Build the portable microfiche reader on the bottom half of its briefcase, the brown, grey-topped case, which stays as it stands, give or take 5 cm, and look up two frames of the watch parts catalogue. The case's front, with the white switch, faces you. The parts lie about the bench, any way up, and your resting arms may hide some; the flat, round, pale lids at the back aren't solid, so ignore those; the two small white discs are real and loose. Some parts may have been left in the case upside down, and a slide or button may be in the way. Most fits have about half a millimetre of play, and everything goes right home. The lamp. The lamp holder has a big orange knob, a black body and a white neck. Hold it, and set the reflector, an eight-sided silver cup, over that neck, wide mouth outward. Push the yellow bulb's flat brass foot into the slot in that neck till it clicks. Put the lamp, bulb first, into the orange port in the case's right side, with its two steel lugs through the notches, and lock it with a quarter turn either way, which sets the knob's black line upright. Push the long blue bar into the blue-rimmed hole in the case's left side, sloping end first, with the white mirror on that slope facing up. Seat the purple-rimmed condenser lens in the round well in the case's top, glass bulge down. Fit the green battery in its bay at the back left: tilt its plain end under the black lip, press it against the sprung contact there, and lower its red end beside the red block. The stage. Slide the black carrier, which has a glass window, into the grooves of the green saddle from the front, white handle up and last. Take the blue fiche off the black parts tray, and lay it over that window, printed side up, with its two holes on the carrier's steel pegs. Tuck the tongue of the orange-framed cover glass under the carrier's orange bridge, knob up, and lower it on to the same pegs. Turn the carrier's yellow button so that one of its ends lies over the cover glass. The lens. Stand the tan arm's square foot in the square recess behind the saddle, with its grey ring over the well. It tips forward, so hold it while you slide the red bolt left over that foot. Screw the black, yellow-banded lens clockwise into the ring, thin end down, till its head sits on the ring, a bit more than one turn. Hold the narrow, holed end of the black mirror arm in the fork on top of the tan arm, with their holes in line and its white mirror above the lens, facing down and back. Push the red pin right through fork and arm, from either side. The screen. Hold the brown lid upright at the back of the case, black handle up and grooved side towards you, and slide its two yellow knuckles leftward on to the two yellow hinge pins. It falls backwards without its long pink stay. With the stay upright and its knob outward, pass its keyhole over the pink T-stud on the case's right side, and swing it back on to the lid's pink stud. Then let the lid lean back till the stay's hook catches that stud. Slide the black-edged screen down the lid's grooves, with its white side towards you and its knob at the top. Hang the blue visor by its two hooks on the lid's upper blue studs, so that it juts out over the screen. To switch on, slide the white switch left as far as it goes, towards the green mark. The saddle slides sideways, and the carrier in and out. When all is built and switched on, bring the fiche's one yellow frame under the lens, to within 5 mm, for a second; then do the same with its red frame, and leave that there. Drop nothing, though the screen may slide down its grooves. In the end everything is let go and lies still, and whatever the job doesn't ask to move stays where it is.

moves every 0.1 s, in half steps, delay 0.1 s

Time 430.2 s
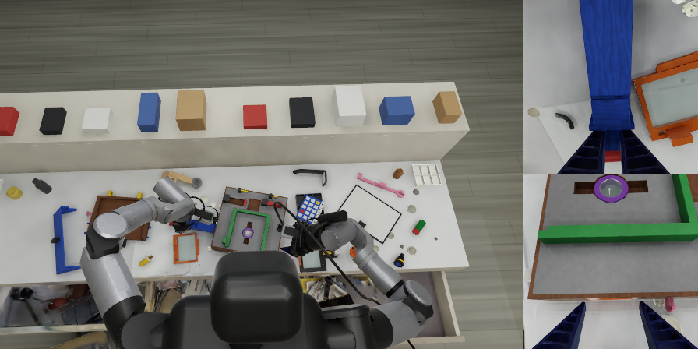C566 R522827333437576513519499598055e599754270 L434833350500600500481500402016e408722307

L508500498
L510500499
L508500498
L506500498
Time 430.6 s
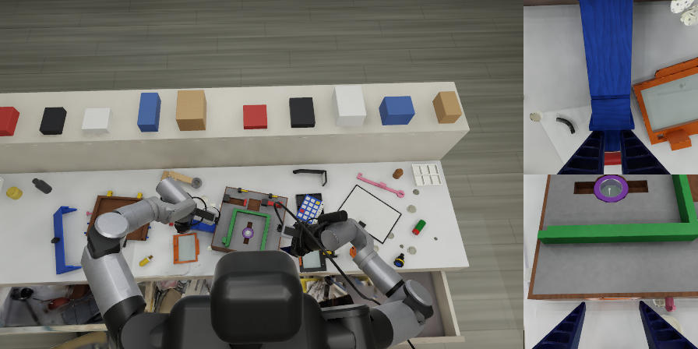C566 R522827333437576513519499598055e599754270 L436833350500600500481500402016e408722307

L508500498
L510500499
L506500498
L506500498
